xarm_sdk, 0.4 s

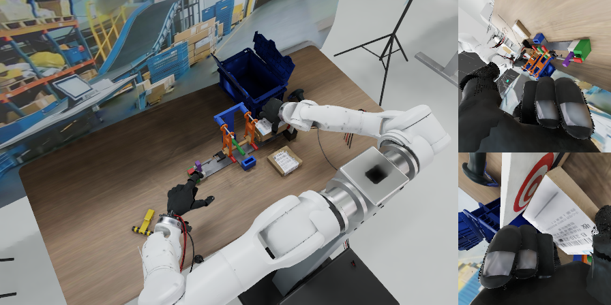R 461 -174 96, -1 5 -100, -100 8 2, 61, tips -35 -95 194, -24 -182 195, -19 -128 102, 4 -122 105, 16 -120 95. L 316 253 213, -14 -93 -33, 98 -18 9, 67, tips -38 95 196, -37 180 201, -21 118 118, -1 114 120, 10 115 110. Camera -109 453 1187, 43 -31 -85, -58 -81 0
right.set_servo_cartesian([461.3, -174.0, 95.9, 179.1, 2.7, -94.4])
right.set_gripper_position(562)
right.move_thumb(-35.4, -95.0, 194.5)
right.move_index(-24.5, -182.4, 194.9)
right.move_middle(-18.9, -127.6, 102.1)
right.move_ring(4.1, -121.5, 104.9)
right.move_little(16.3, -120.1, 94.8)
left.set_servo_cartesian([315.6, 253.3, 213.4, 165.3, 70.3, 65.8])
left.set_gripper_position(602)
left.move_thumb(-38.5, 94.5, 196.3)
left.move_index(-37.2, 179.9, 201.3)
left.move_middle(-20.7, 118.3, 118.5)
left.move_ring(-1.5, 113.7, 120.0)
left.move_little(9.8, 114.9, 110.2)

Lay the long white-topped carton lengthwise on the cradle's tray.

right.set_servo_cartesian([462.2, -173.7, 91.6, 179.1, 2.7, -94.5])
right.set_gripper_position(490)
right.move_thumb(-35.5, -95.1, 194.5)
right.move_index(-24.6, -182.5, 194.9)
left.set_servo_cartesian([315.7, 253.3, 213.4, 165.2, 70.3, 65.5])
left.set_gripper_position(627)
left.move_thumb(-38.3, 94.6, 196.3)
left.move_index(-37.1, 179.8, 201.3)
left.move_ring(-1.4, 113.7, 120.1)
left.move_little(9.8, 114.9, 110.3)
